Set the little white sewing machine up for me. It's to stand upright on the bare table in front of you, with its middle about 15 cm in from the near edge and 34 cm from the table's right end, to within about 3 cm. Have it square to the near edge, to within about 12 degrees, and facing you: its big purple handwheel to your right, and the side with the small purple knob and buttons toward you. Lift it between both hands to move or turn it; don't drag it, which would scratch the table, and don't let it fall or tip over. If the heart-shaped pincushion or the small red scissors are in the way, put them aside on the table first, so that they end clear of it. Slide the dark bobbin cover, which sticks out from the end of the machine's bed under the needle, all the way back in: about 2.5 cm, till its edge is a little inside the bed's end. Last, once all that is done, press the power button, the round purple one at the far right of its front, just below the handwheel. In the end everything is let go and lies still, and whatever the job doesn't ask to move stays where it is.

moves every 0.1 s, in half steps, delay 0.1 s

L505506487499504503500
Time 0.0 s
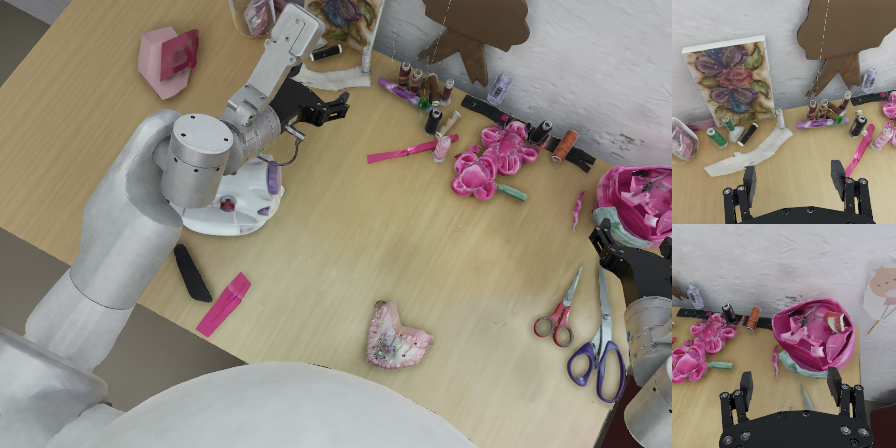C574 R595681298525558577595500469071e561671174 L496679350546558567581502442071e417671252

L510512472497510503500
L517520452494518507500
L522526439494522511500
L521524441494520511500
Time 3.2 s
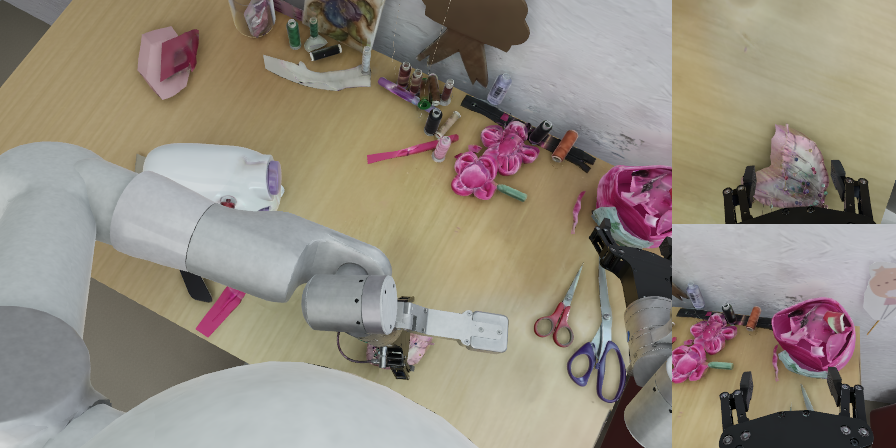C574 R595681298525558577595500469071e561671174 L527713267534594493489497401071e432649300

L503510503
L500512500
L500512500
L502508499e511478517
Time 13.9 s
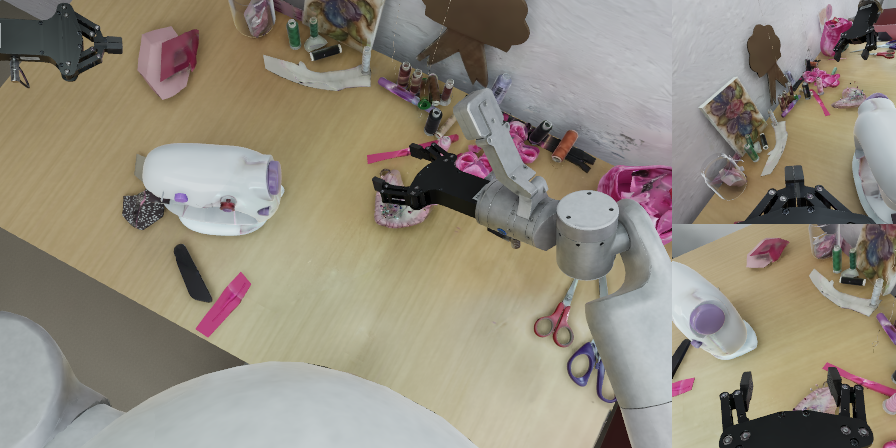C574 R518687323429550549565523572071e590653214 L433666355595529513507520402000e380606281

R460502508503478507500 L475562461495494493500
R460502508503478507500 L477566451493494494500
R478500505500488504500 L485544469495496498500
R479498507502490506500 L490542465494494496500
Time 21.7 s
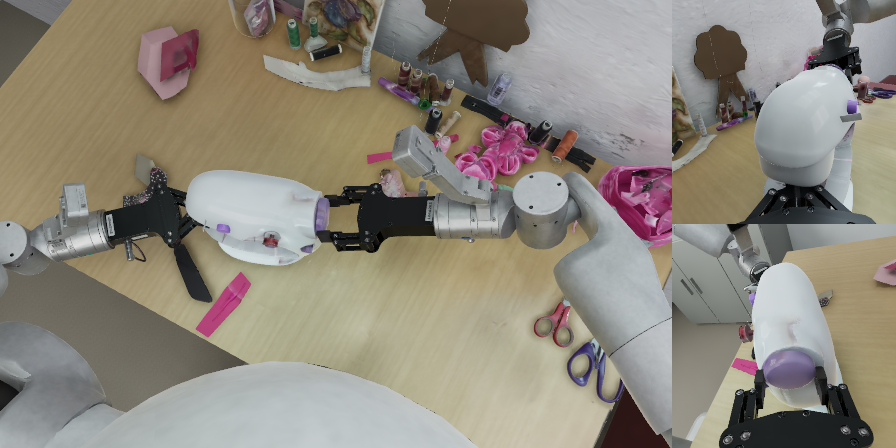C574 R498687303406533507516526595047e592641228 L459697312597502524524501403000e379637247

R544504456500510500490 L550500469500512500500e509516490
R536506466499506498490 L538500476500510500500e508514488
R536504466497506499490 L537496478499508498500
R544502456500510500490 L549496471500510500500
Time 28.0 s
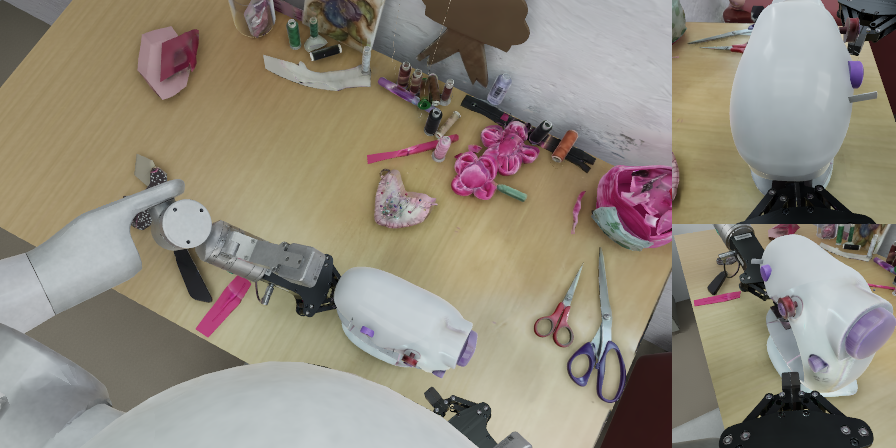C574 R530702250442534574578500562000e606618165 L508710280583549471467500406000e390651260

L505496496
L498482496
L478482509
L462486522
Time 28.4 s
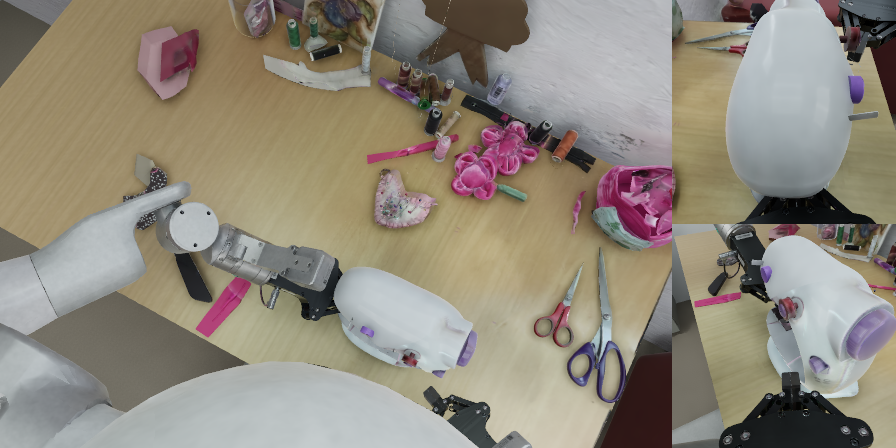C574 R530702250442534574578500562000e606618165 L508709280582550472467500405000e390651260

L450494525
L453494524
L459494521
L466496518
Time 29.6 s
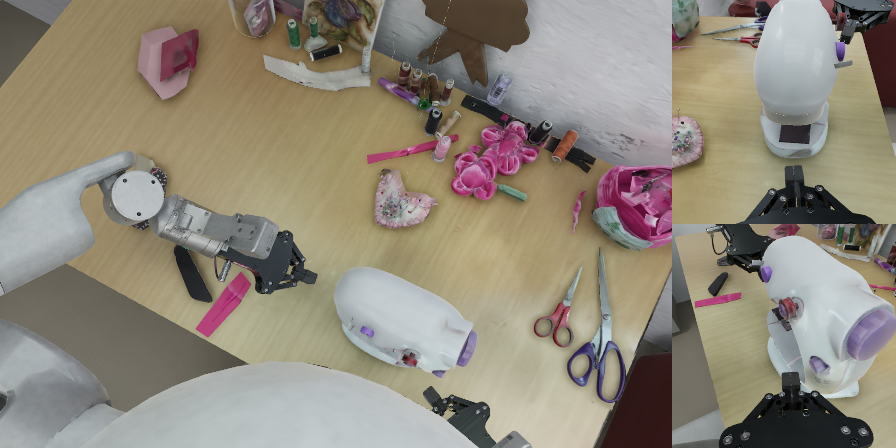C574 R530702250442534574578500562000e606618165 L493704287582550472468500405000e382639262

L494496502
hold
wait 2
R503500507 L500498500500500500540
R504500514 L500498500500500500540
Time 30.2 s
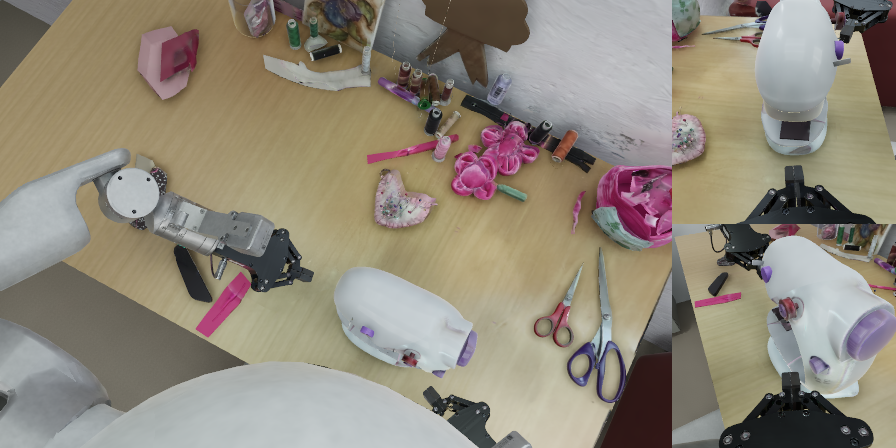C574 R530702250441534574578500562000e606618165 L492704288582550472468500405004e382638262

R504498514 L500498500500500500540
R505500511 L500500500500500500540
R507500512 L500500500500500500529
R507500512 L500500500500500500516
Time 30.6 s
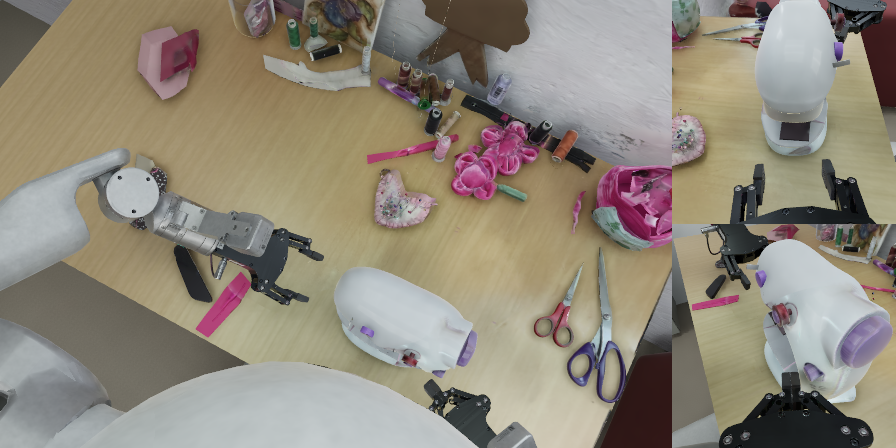C574 R530701253441534574578501562000e606619166 L492704288582550472468500405060e381638262

R507502512
R507502512
R508500510
R507500506
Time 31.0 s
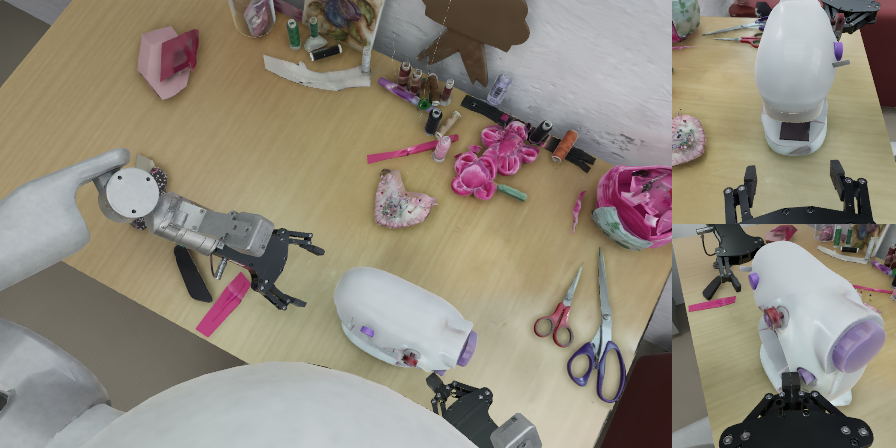C574 R531701255441533573578501562000e606619166 L492704288582550472468500405069e381638262

R506502504
R505502502
R505502502
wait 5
R495500487
R491500473
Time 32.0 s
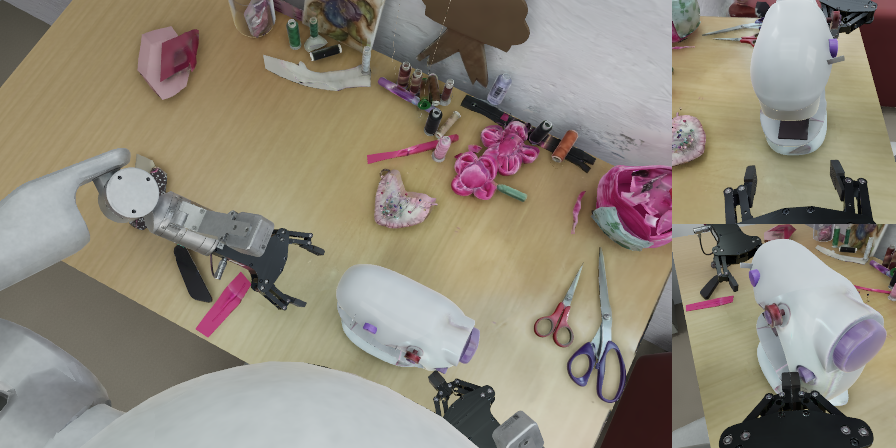C574 R532701255442534574578500562000e606619166 L492704288582550472468500405069e381638262

R501492461498500501540
R513484458498500501540
R509490470497500499540
R511492478498500501540
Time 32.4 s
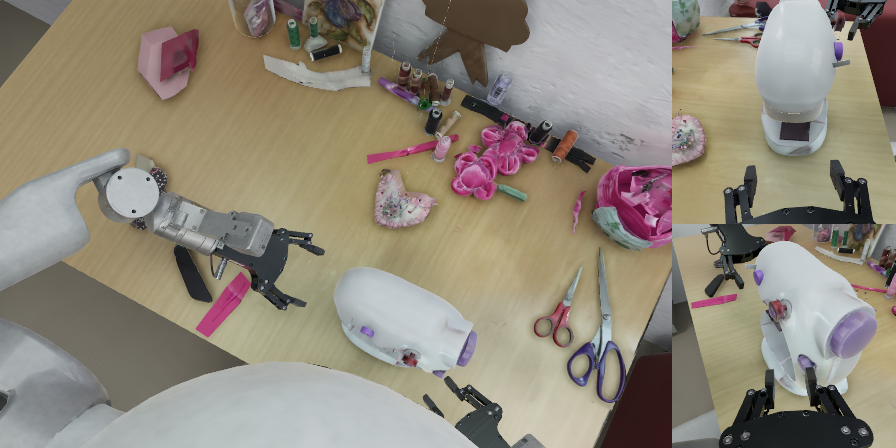C574 R533700250442534574579499561036e606615164 L492704288582550472468500405069e381638262

R513486479499498503529
R517490478498498501516
R512492482
R505494487
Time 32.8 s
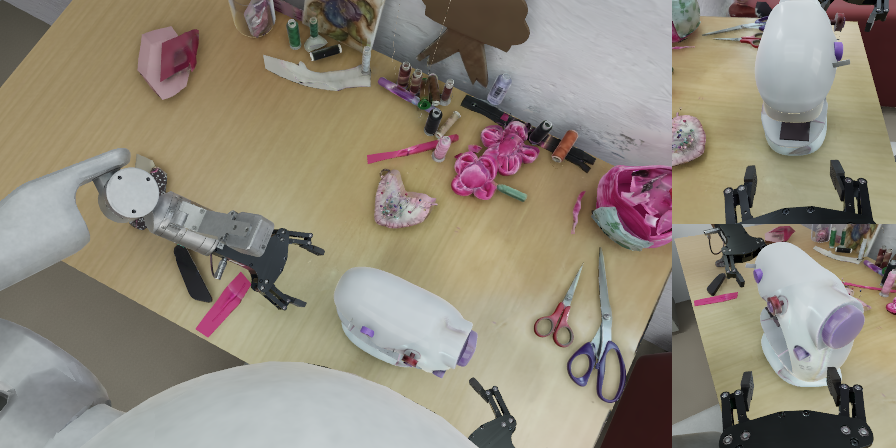C574 R537697247442534574579500562070e606610163 L492704288582550472468500405069e381638262

R504494488
R503492486
R505492485
R505492485
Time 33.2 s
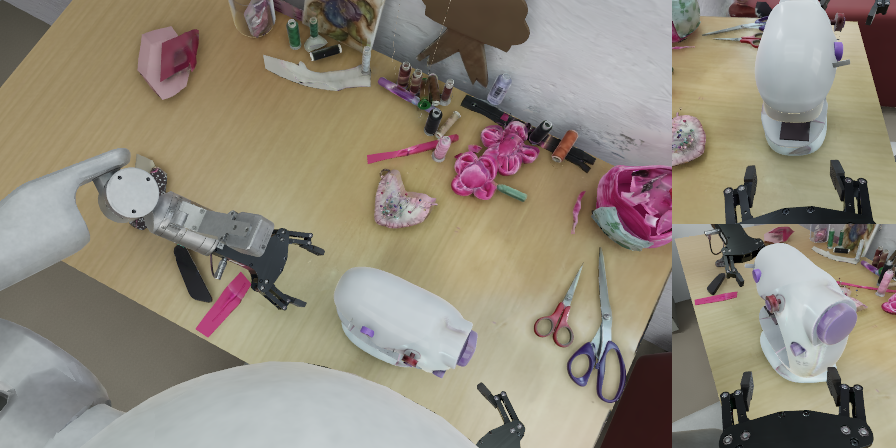C574 R539696245442534574579499562070e606607162 L492704288582550472468500405069e381638262

R504494488
R499496492
R495498493
R493498494
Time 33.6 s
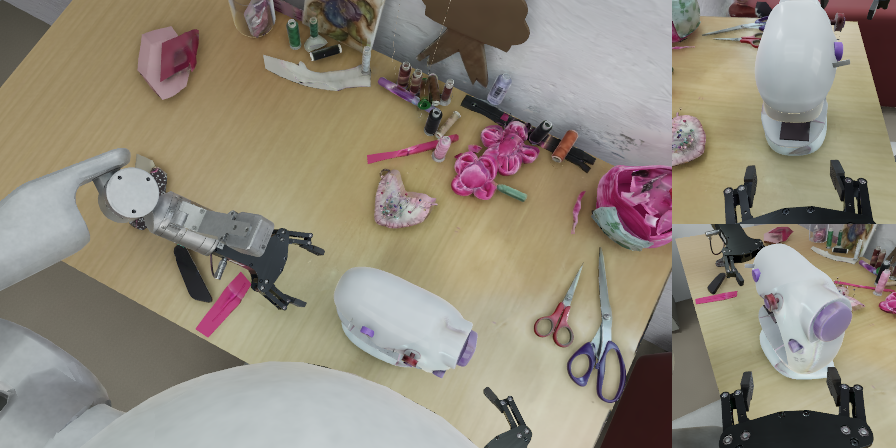C574 R540695244442534574579499562070e606605161 L492704288582550472468500405069e381638262

R493500494
R494500496
R494500496
R496498495
R497500497
hold
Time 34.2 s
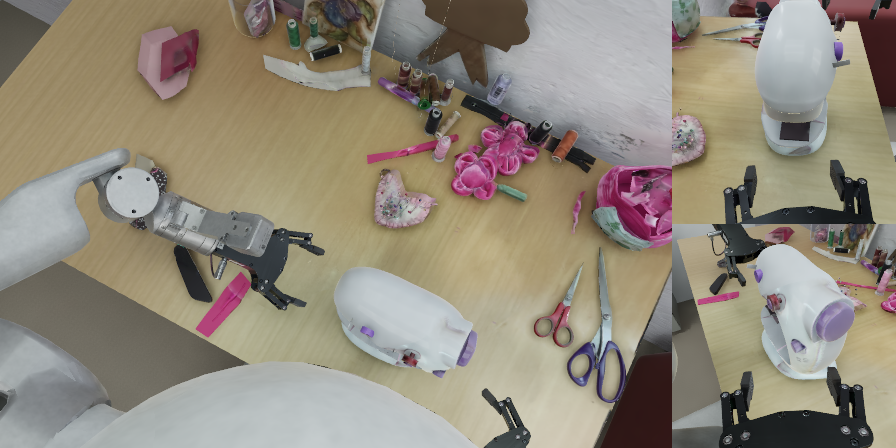C574 R540695243442534574579500562070e606605161 L492704288582550472468500405069e381638262

hold
hold
hold
hold
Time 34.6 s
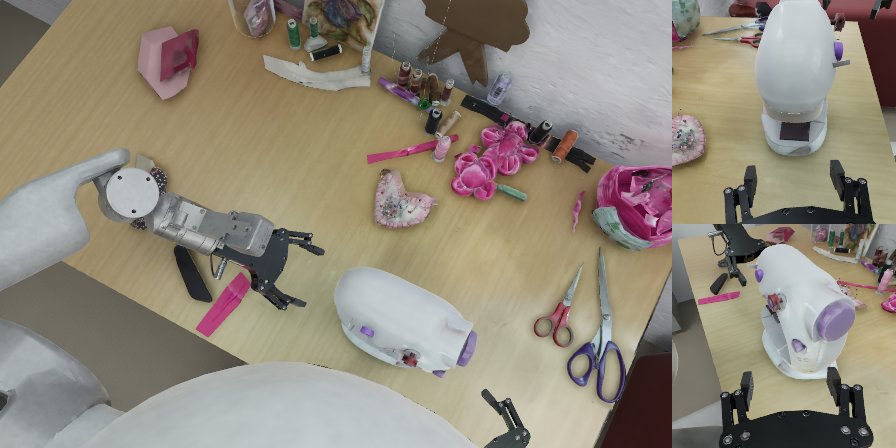C574 R540695243442534574579500562070e606605161 L492704288582550472468500405069e381638262

hold
hold
hold
hold
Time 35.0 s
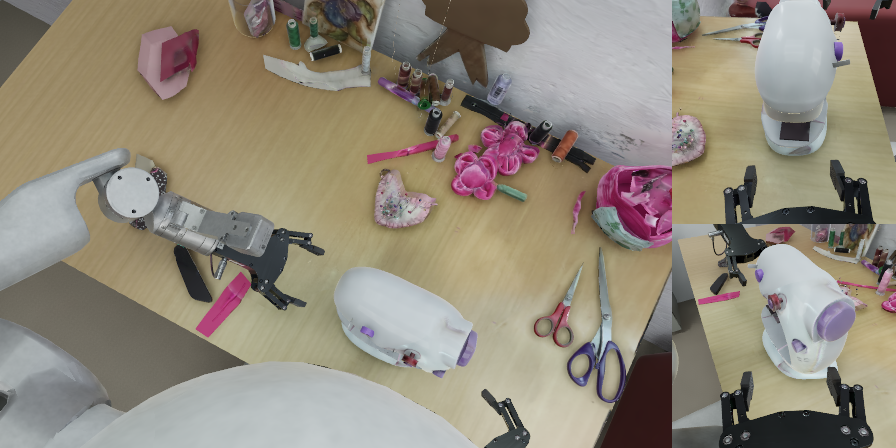C574 R540695243442534574579500562070e606605161 L492704288582550472468500405069e381638262

hold
hold
hold
hold
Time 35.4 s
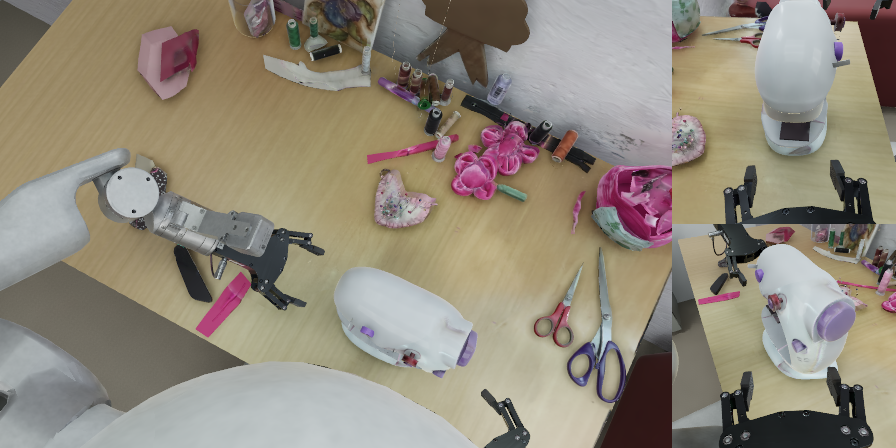C574 R540695243442534574579500562070e606605161 L492704288582550472468500405069e381638262

done
